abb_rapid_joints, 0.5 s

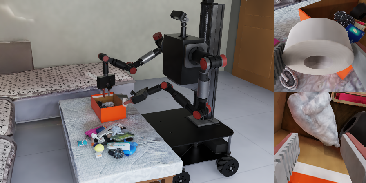R joints 150 -86 -99 -59 11 118 -106, 486 -291 107, 1 0 -100, 92 38 1, 38. L joints -85 -95 157 -114 36 61 -29, 416 12 159, 72 -51 -48, -57 -82 0, 57. Camera 943 1677 869, -32 -88 -34, -94 34 0
T_ROB_R: MoveAbsJ [149.8,-85.9,-98.6,-59.3,11.2,117.9,-106.2], vmax, fine, tool0;
T_ROB_R: g_MoveTo 37.7;
T_ROB_L: MoveAbsJ [-85.1,-95.2,156.9,-113.9,35.8,61.5,-29.5], vmax, fine, tool0;
T_ROB_L: g_MoveTo 57.3;

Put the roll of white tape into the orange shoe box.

T_ROB_R: MoveAbsJ [150.6,-88.3,-98.8,-59.5,13.9,117.8,-95.1], vmax, fine, tool0;
T_ROB_R: g_MoveTo 36.4;
T_ROB_L: g_MoveTo 45.7;
